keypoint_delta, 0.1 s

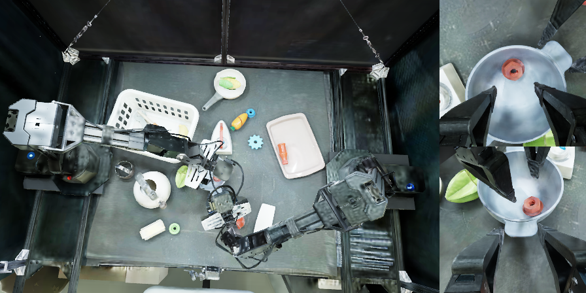R -4 911 90, -30 59 75, 93 1 36, 39. L -24 909 158, 36 92 -15, -38 0 -92, 45. Camera 962, 0 97 26, 100 0 0

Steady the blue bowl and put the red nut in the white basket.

R500500500506500502494500497 L505519498501500504498500496
